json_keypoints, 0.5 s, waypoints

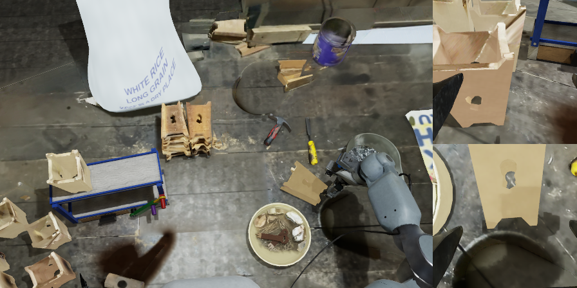R 501 -471 167, 16 22 -96, 81 -59 0, 100. L 199 500 166, 86 38 -34, 40 -92 0, 98. Camera 68 -4 1494, 43 -3 -90, -5 -100 1
{"right": {"points": [482.1, -497.4, 282.8, 452.7, -434.9, 167.6, 549.6, -506.2, 167.1]}, "left": {"points": [95.7, 454.4, 205.9, 222.9, 445.7, 165.8, 175.7, 553.5, 165.5]}}

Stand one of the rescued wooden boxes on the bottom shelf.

{"right": {"points": [482.1, -497.3, 282.8, 452.6, -434.8, 167.7, 549.7, -506.3, 167.1]}, "left": {"points": [44.5, 472.6, 126.4, 172.0, 473.2, 85.5, 116.4, 578.1, 86.0]}}
